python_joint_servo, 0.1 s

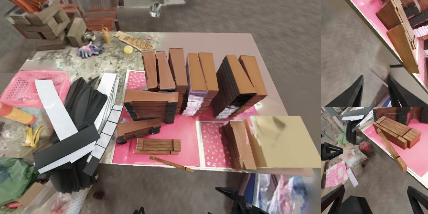R joints -35 9 11 -54 -45 47 55, 671 -69 183, 33 80 -50, 75 -54 -37, 99. L joints 10 5 15 85 31 15 -43, 608 242 96, 78 -9 -62, 41 -68 61, 39. Torso joints 40. Base. Camera 783 148 806, 43 2 -90, 3 -100 -1
right.servo_j([-0.619, 0.165, 0.198, -0.938, -0.780, 0.826, 0.955])
right.gripper.move(0.099)
left.servo_j([0.168, 0.092, 0.268, 1.482, 0.539, 0.255, -0.758])
left.gripper.move(0.039)
torso.move(0.040)
base.move(0.000, 0.000, 0.000)

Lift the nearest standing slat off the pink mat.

right.servo_j([-0.641, 0.159, 0.205, -0.891, -0.786, 0.836, 0.963])
left.servo_j([0.170, 0.094, 0.250, 1.481, 0.571, 0.295, -0.746])
base.move(0.000, 0.000, 0.001)
